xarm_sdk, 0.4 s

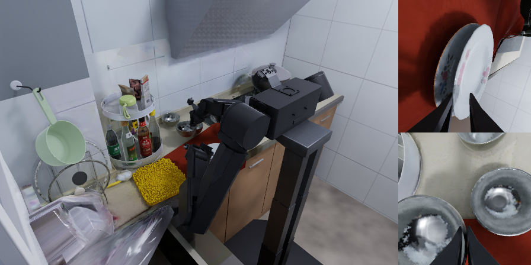R 525 -3 101, 46 25 -85, 11 -97 -22, 6. L 295 67 54, 15 -77 -62, 9 -61 78, 21. Camera -441 762 890, 63 -53 -56, -64 -76 0
right.set_servo_cartesian([525.3, -2.6, 101.3, -165.7, -28.1, -0.1])
right.set_gripper_position(52)
left.set_servo_cartesian([294.7, 66.6, 54.3, 128.3, -1.4, 9.9])
left.set_gripper_position(174)

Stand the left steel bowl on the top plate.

right.set_servo_cartesian([471.2, -12.9, 106.0, -167.3, -28.8, 4.8])
right.set_gripper_position(0)
left.set_servo_cartesian([292.0, 79.1, 55.8, 134.7, -1.3, 9.5])
left.set_gripper_position(221)
